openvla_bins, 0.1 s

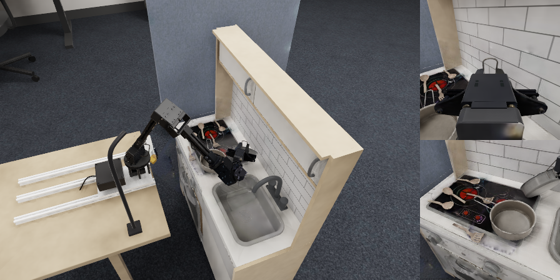R 117 27 1018, 32 -59 74, 95 23 -22, 21. Camera 864, 0 -71 -71

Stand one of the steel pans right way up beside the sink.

126 133 124 128 128 128 71
